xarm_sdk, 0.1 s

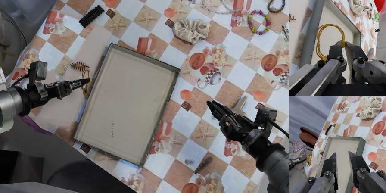R 338 -176 191, 55 70 -47, 31 -68 -66, 20. L 338 145 114, 55 -61 -57, 5 -65 75, 9. Camera 145 -57 1107, 19 4 -98, 23 -97 0
right.set_servo_cartesian([337.5, -176.1, 190.8, -125.2, -36.1, -15.6])
right.set_gripper_position(193)
left.set_servo_cartesian([337.6, 145.3, 113.8, 126.9, -19.3, 28.3])
left.set_gripper_position(87)

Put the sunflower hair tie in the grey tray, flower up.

right.set_servo_cartesian([344.7, -147.4, 180.4, -118.7, -31.5, -17.0])
left.set_servo_cartesian([343.4, 120.7, 124.5, 118.3, -17.2, 31.4])
left.set_gripper_position(0)
